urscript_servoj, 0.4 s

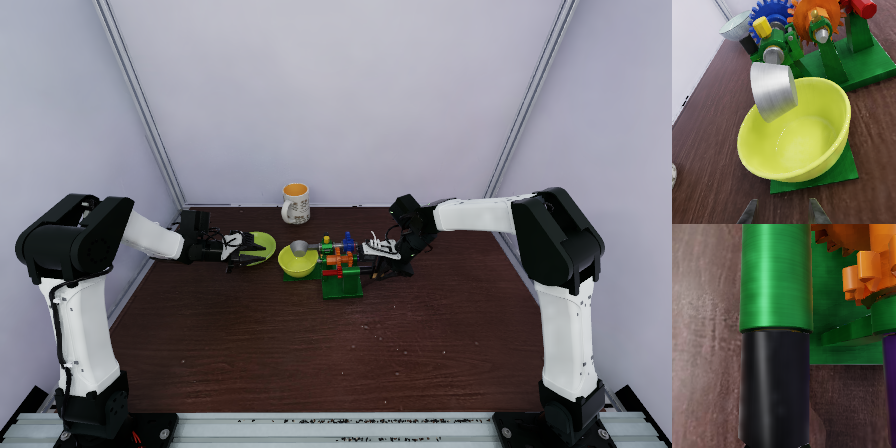R joints 30 118 85 -40 -28 -62, 350 -116 60, -2 52 -85, 100 8 3, 13. L joints -7 115 56 17 62 66, 405 205 87, 25 -91 -33, -89 -9 -44, 26. Camera -171 6 665, 77 -1 -63, 0 -100 1
servoj([0.5234, 2.0680, 1.4826, -0.7053, -0.4883, -1.0899]) # right
rq_move(221) # right
servoj([-0.1218, 2.0107, 0.9838, 0.2916, 1.0753, 1.1569]) # left
rq_move(185) # left

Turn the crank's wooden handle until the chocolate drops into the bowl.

servoj([0.5563, 1.9851, 1.4228, -0.7554, -0.4664, -1.0579]) # right
rq_move(228) # right
rq_move(187) # left
